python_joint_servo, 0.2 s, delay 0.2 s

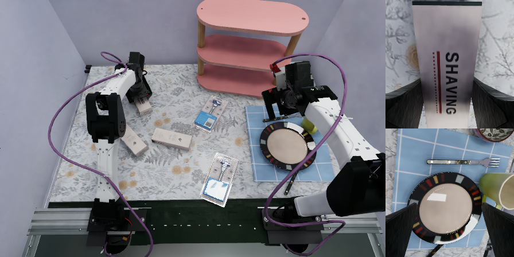R joints 6 83 70 -42 9 -12, 353 -297 174, 60 -9 -80, 19 -95 25, 91. L joints -5 140 119 -49 -14 -30, 526 283 18, 35 20 -91, 47 -88 -1, 57. Camera -128 24 852, 51 1 -86, 0 -100 -2
right.servo_j([0.113, 1.450, 1.229, -0.727, 0.153, -0.213])
right.gripper.move(0.091)
left.servo_j([-0.086, 2.443, 2.079, -0.860, -0.237, -0.527])
left.gripper.move(0.057)

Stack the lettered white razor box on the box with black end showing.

left.servo_j([-0.086, 2.409, 2.116, -0.922, -0.241, -0.535])
left.gripper.move(0.015)
